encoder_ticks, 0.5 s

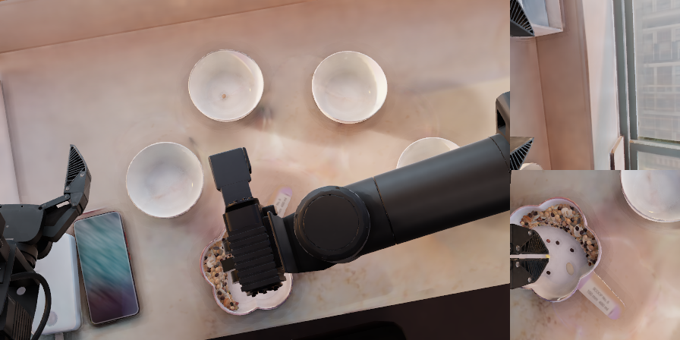R joints -73 -21 103 -111 -153 -1 -78, 279 33 73, 0 0 -100, 9 -100 0, 6. L joints 22 23 13 -136 26 39 -3, 474 296 211, 94 -14 -31, -15 -99 -1, 108. Camera 208 54 998, 22 -4 -98, -18 -98 0
1218,1811,3223,784,303,2038,1164,6,2297,2307,2200,503,2341,2490,2015,108

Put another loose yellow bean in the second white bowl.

1172,1811,3242,767,269,2019,1179,3,2297,2307,2200,503,2341,2490,2015,108
